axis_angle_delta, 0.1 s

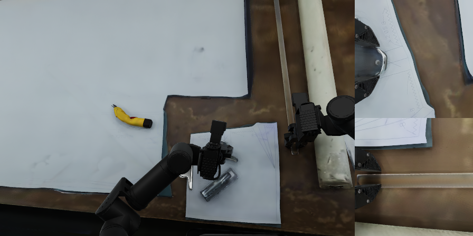R 466 -215 16, -1 0 -100, 2 -100 0, 24. L 444 64 35, 48 -10 -87, -20 -98 0, 52. Camera 151 3 990, 39 24 -89, 10 -97 -22

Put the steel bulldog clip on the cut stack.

right position: -0.2 -0.1 -0.1; rotation: -0.56 0.68 0.47 0.4; gripper: 0.0
left position: 0.0 0.0 -0.6; rotation: -0.17 0.65 0.74 0.1; gripper: 1.0
